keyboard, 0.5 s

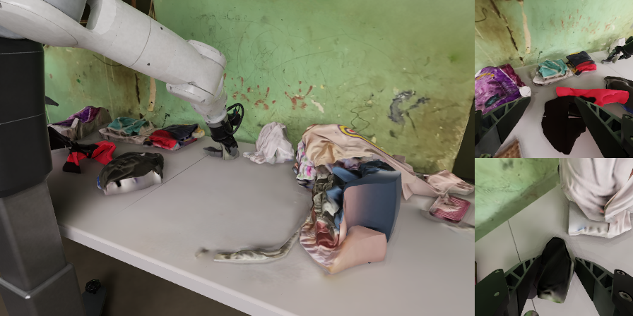R -35 419 1053, 23 87 44, 56 25 -79, 52. L -663 244 1082, 59 58 56, 68 2 -73, 80. Camera 442, 0 39 92, 100 0 0

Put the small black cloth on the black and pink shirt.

R> a4 r39 s4 x52
